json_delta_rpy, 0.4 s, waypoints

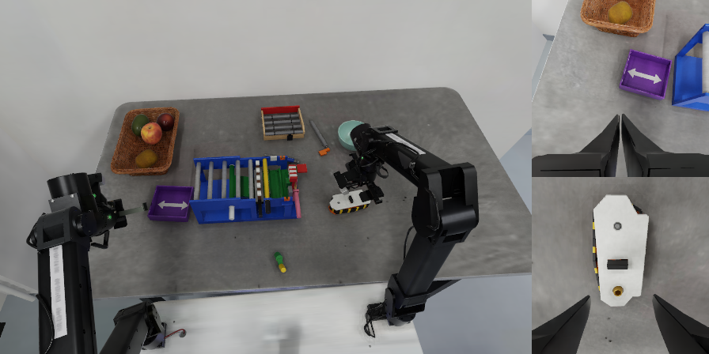R 334 -294 73, 2 -11 -99, 99 15 0, 61. L 233 349 227, 57 7 -82, 15 -99 2, 0. Camera -134 23 865, 57 -4 -82, -8 -100 -1

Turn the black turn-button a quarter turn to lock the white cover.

{"right": {"position": {"x": -6.3, "y": 17.9, "z": 6.4}, "rotation": {"roll": 4.3, "pitch": 0.7, "yaw": -0.1}, "grip": 0.70}, "left": {"position": {"x": 0.0, "y": 0.1, "z": 0.1}, "rotation": {"roll": 0.0, "pitch": 0.0, "yaw": 0.1}}}
